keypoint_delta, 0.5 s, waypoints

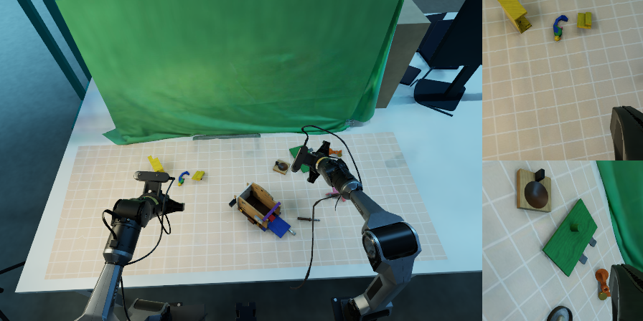R 233 871 593, -7 71 70, 36 -63 69, 0. L -233 775 383, 6 84 54, 99 0 -11, 0. Camera 1027, -2 83 56, 100 2 0

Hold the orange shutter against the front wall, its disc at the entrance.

R578566603551522469542524473 L500500500500500500500500500
